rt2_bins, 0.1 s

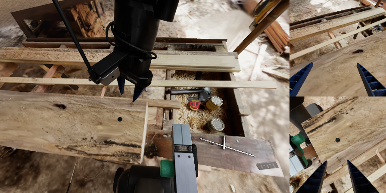R 300 82 293, -36 23 -91, 53 85 0, 45. L 247 510 326, 70 -40 -59, -48 -88 2, 101. Camera 134 2 599, 46 8 -88, 6 -100 -6

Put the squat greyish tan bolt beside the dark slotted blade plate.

0 128 128 120 128 128 136 152 128 128 128 128 128 128 0
